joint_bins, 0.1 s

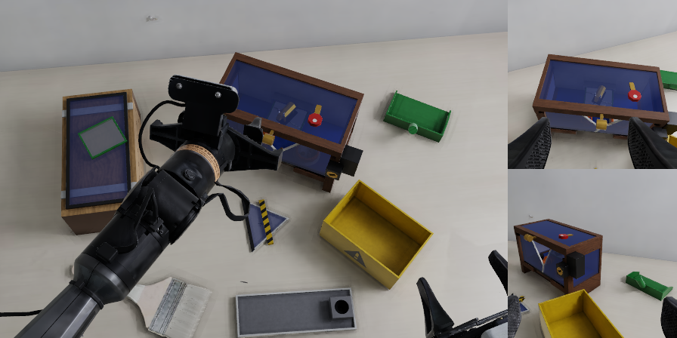R joints 14 0 -1 -4 14 3, 179 -263 218, 97 22 -10, 22 -98 1, 100. L joints -39 95 -83 19 31 -30, 395 10 304, 73 -38 -56, -42 -91 7, 56. Camera 4 33 950, 44 -6 -89, -13 -99 0

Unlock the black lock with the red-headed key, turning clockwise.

128 128 128 128 128 128 255 126 137 119 129 130 128 135
